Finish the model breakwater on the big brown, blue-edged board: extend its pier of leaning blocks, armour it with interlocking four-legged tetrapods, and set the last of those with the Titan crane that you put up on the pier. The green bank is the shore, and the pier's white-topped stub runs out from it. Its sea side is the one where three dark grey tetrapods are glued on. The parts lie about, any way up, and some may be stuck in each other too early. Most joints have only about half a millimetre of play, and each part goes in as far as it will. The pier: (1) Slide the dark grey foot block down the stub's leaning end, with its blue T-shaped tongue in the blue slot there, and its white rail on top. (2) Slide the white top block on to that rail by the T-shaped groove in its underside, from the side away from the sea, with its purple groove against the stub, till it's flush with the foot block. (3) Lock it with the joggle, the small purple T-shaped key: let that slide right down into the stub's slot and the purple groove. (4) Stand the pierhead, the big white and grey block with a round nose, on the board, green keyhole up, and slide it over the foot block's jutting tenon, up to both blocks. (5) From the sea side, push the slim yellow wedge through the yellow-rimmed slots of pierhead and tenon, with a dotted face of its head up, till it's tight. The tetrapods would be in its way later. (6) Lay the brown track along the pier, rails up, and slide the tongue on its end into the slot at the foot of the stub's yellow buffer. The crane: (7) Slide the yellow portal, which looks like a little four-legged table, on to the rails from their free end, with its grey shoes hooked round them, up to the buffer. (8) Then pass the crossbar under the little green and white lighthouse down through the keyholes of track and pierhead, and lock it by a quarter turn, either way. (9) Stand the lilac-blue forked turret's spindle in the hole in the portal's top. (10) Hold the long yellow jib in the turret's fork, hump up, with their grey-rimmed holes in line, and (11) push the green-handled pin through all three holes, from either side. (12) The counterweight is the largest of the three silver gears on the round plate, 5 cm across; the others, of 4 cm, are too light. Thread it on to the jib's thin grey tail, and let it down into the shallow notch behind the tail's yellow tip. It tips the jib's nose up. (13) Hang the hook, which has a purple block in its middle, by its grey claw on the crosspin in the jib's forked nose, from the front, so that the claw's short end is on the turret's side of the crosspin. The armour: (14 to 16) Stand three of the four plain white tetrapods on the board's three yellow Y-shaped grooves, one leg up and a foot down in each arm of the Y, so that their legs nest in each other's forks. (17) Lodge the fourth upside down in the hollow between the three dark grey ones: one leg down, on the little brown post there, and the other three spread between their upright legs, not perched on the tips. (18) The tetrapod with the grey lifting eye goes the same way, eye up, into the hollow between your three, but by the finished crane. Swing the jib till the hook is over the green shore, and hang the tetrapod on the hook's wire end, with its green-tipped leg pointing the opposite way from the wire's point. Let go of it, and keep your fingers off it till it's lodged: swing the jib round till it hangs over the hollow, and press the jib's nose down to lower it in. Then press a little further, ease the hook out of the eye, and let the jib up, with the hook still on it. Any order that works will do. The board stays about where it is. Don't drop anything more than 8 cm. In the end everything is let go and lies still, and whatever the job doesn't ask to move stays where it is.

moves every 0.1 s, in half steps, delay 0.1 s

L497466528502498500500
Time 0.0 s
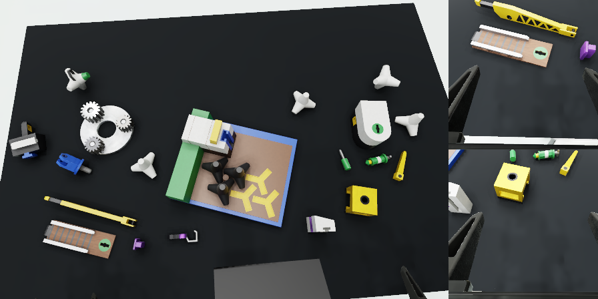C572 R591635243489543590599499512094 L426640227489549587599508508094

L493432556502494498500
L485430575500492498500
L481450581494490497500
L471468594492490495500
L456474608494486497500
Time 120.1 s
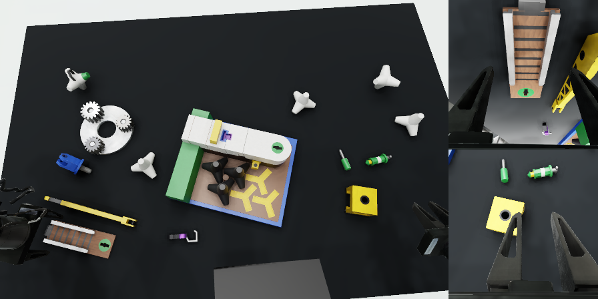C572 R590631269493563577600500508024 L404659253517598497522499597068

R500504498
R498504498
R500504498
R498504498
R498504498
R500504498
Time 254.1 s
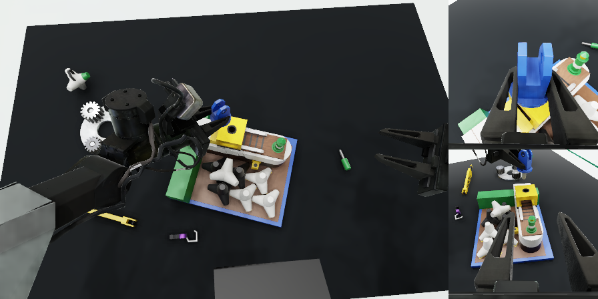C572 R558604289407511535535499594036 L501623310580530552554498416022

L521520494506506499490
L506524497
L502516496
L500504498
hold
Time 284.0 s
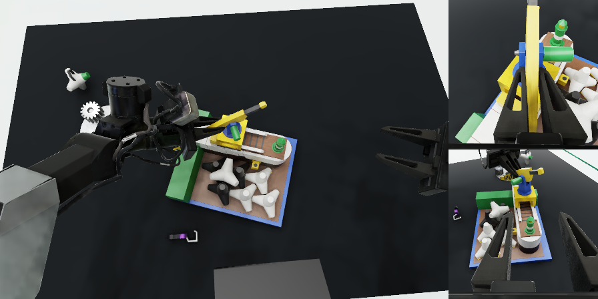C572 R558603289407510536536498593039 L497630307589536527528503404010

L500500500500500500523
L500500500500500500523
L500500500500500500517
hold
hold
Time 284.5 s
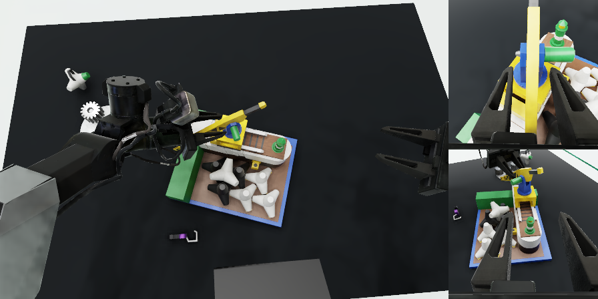C572 R558603289407510536536498593039 L497630307589535527528503404031

hold
L471490491
L440478480
L401486501500492498500
L383500524501486494500
L372526543499478494511
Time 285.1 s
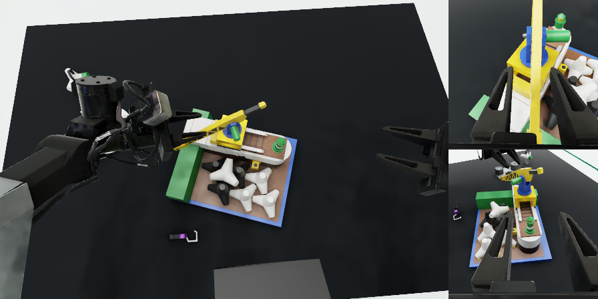C572 R558603289407510536536498593039 L481626308590532531531504405031

L371546549497476494511
L368554540496478496512
L365556532496480496507
L361552522496480496510
L360552515496480498507
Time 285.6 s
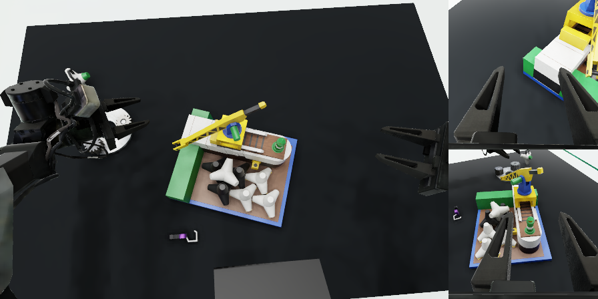C572 R558603289407510536536498593039 L449634317585526546547503412051

L364562516496480498510
L368570518498480498507
L374586517498480500510
L376596515496480500507
L389590506496482500500
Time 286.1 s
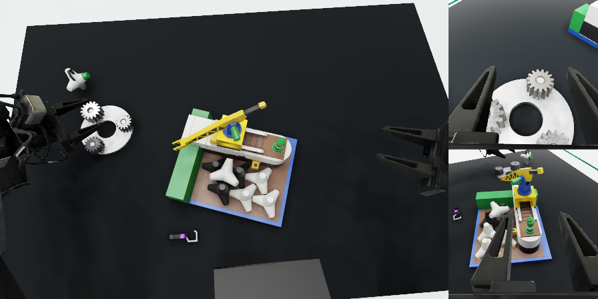C572 R558603289407510536536498593039 L415650322576526560561503421066

L400584497498484500500
L442566503498490498500
L477554512498494498500
L507534517
L517518516
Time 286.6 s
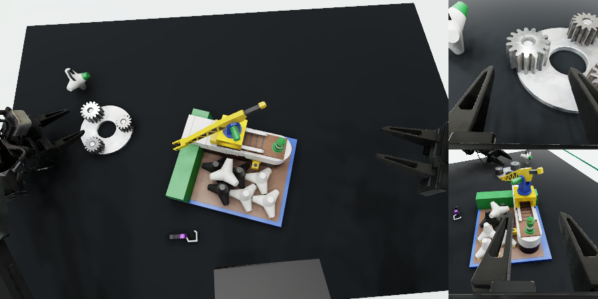C572 R558603289407510536536498593039 L404662323572526565567502425066

L513506509
L508502505
hold
hold
hold
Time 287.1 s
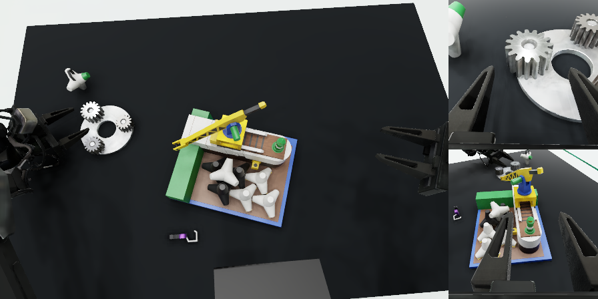C572 R558603289407510536536498593039 L406662324572525565566502425066

hold
hold
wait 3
L513506513
L528512527
L534514529
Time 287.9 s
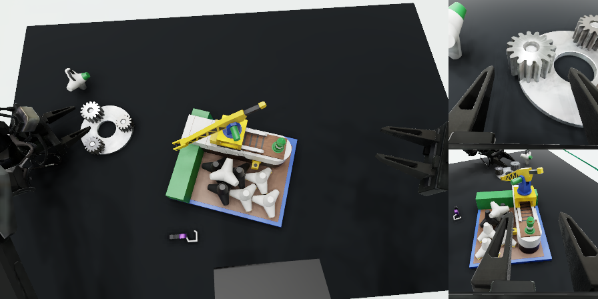C572 R558603289407510536536498593039 L408663327571525565567502426066

L530514523
L519512516
L513508511
L505506507
L502504502
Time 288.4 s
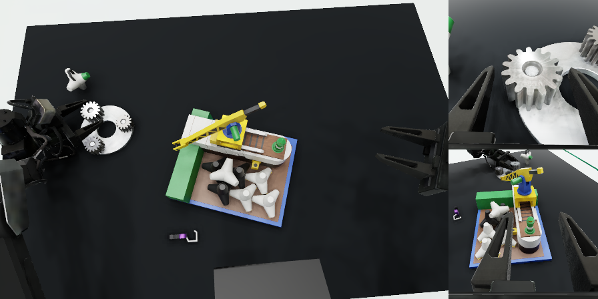C572 R558603289407510536536498593039 L413665331572525565566502425066

L498504500498500502460
L498504498498500502460
L500500500500500500460
L500500500500498498460
L500502500500498500460
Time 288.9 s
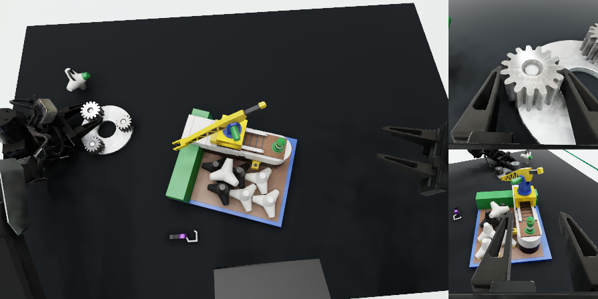C572 R558603289407510536536498593039 L413665331572526565567501425050

L500500498500500500460
hold
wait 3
L500496500502500500490
L502490504504502502490
L502482504
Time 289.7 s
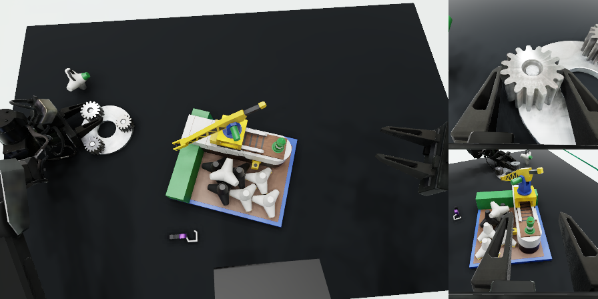C572 R558603289407510536536498593039 L413665331572526565567502425050

L502476504504502502490
L502468504506502503490
L499460506508502503490
L501454506508502503490
L502452504506502503490
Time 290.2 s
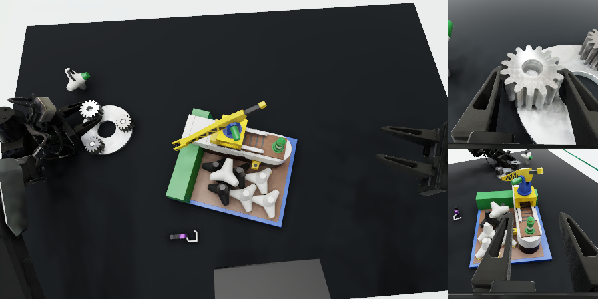C572 R558603289407510536536498593039 L413663331572526565566502425050

L500450504
L500448504506502503490
L500426504508502503490
L499404506508502503490
L511374515506498501490
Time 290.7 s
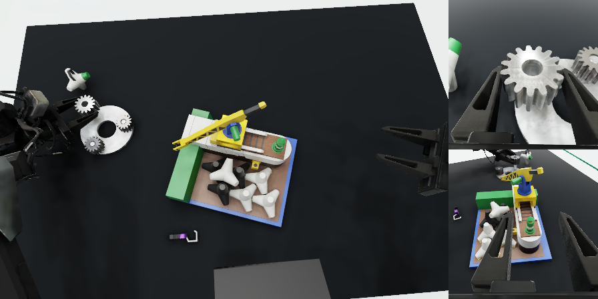C572 R558603289407510536536498593039 L413654331572527564567500425050

L522356522504496498490
L562380546499488490490
L601412565494480481490
L633442564489482471490
L635454558487482469490
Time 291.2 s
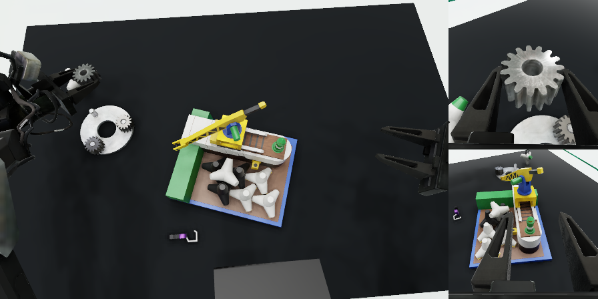C572 R558603289407510536536498593039 L432635344564525573577477441050

L632446550489478467490
L633436542491478463490
L636426530494478459490
L636416524494478457490
L635410512494478453490
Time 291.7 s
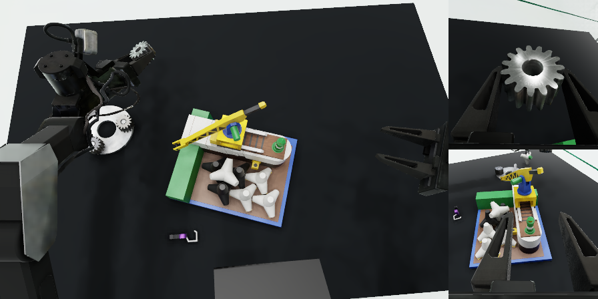C572 R558603289407510536536498593039 L459630353552520583576445466050

L634404502494476451490
L634408488495476445490
L634408480495476441490
L632414466494476437490
L628418457492476433490
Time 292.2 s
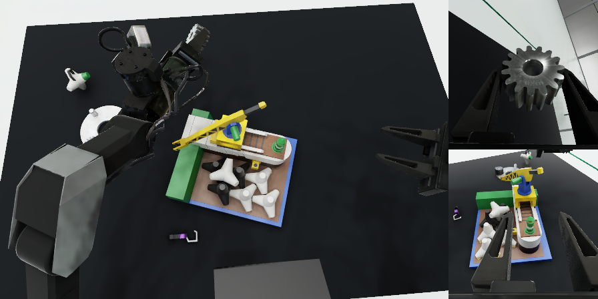C572 R558603289407510536536498593039 L494615349534512593542409497050

L622422443490476431490
L615422432490474429490
L606424417490474429490
L599426407490476429490
L590446398488478429490
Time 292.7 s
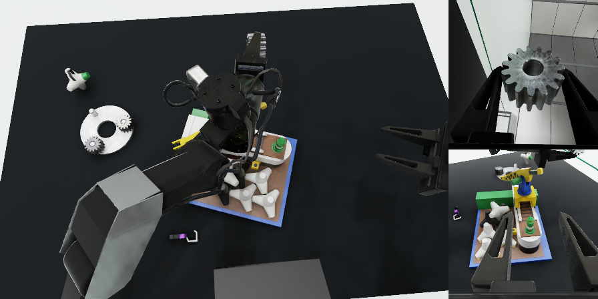C572 R558603289407510536536498593039 L519604330515513598482403515050

L580466395486478430490
L548518430492486457490
L523562468498498482490
L486562495501498494490
L472534499
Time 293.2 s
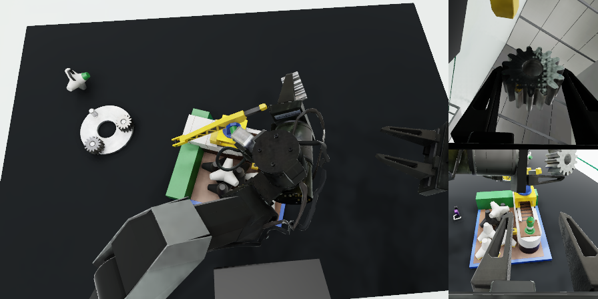C572 R558603289407510536536498593039 L527614317511517598459411520050

L474494498505498494490
L478474500505498492490
L484468505507498491490
L488470505507498491490
L491474505505498492490
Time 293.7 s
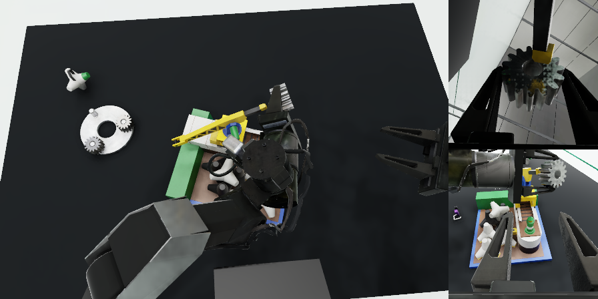C572 R558603289407510536536498593039 L524616316510517598459411520050

L494474503505498494490
L493474505505498494490
L493472505505498492490
L493472505505498492490
L493472505505498494490
L493474505505498494490
L492474503505498492490
L492474503505498492490
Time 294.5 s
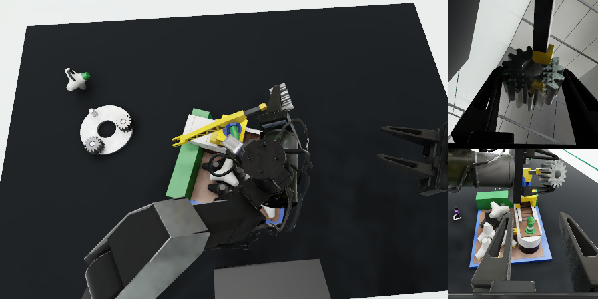C572 R558603289407510536536498593039 L524617316511518598459411521050

L494472503505498492490
L493472505507498493490
L493472505507498493490
L493472505505498494490
L494476503505498494490
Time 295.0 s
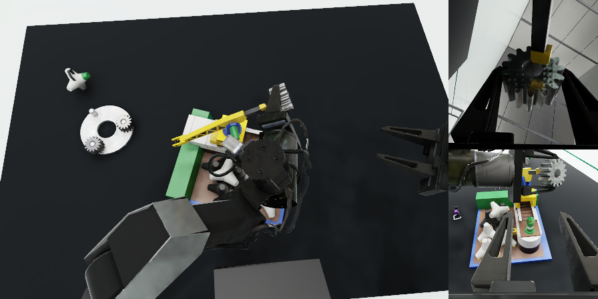C572 R558603289407510536536498593039 L524616316511517598459411520050

L494476503505498494490
L494474503505498494490
L494476503505498494490
L494474503505498494490
L494474503505498494490
L494476503505498494490
L494474503505500494490
L494474503505500494490
L493474505505498494490
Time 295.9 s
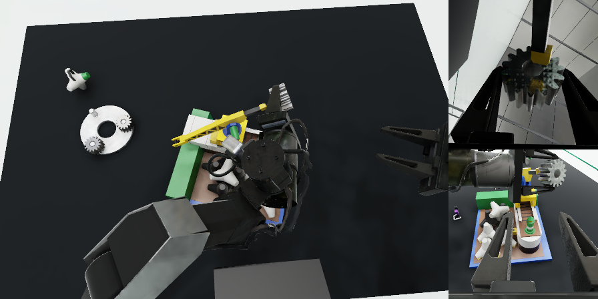C572 R558603289407510536536498593039 L524616316511517598459411520050

L493474505505498494490
L496474504505498494490
L496476504505498494490
L496476504505498494490
L494472499509500491490
L492466497513502487490
L494468497511502489490
L486474499507500491490
L482474498507500493490
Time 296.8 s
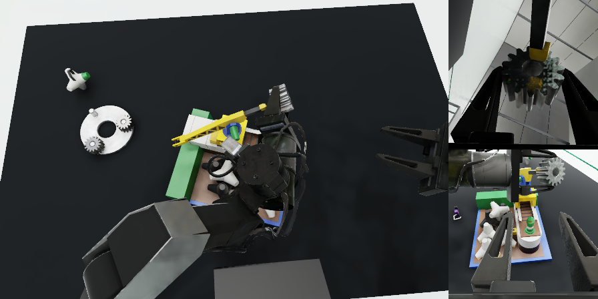C572 R558603289407510536536498593039 L524615315513514598456412518050

L480476500507498493490
L482474502507498493490
L488474503505498492490
L491474505505498494490
L491474505505498494490
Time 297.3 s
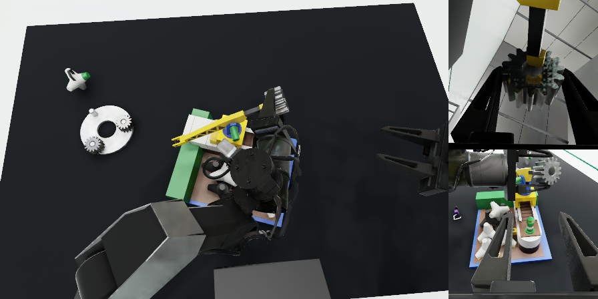C572 R558603289407510536536498593039 L522616314513513598456412518050

L494474503505498494490
L491472505505498492490
L491474505505498492490
L494474503507498495490
L493474505507498495490
L494474503505498494490
L494478503505500494490
L494476503505500494490
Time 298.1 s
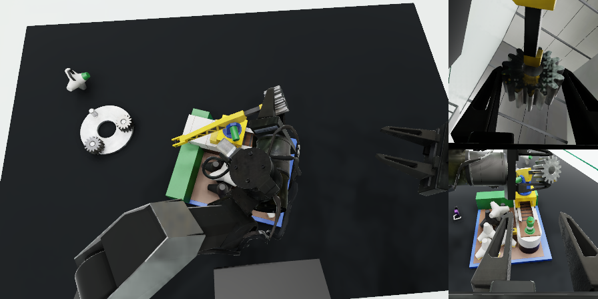C572 R558603289407510536536498593039 L522615314513513598456412517050

L494476503505498494490
L493474505505498492490
L493474505505498492490
L493474505505498494490
L493474505505498494490
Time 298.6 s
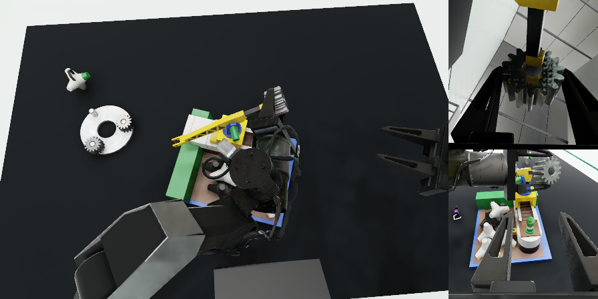C572 R558603289407510536536498593039 L522616314513513598456412518050

L493474505505498494490
L494474503505498494490
L494474503505498492490
L493474505505498492490
L493474505505498494490
L494474503507498495490
L494474503507498493490
L494474503505498492490
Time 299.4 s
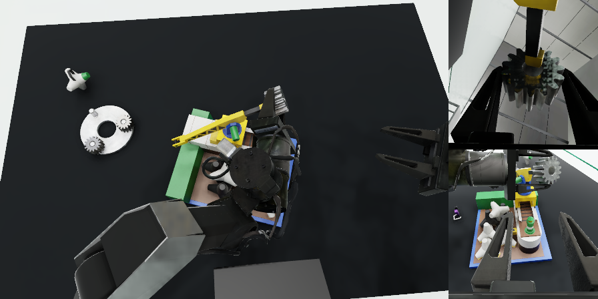C572 R558603289407510536536498593039 L522615315512513598455412517050

L496478504505500494490
L496478504505500494490
L494478503505498494490
L494476503505498494490
L494476503505498494490
L492478503505500494490
L490478503505500494490
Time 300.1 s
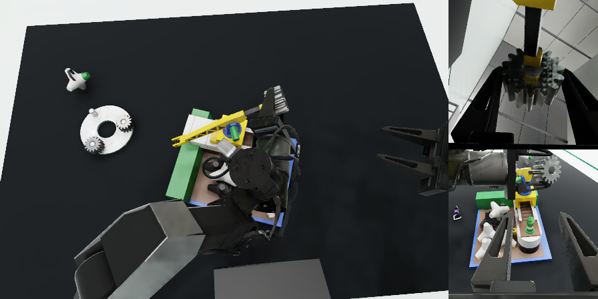C572 R558603289407510536536498593039 L522616314513513598456412517050

L488478503505498494490
L486476505505498492490
L486476503505498492490
L486476505505498492490
L486476505507498493490
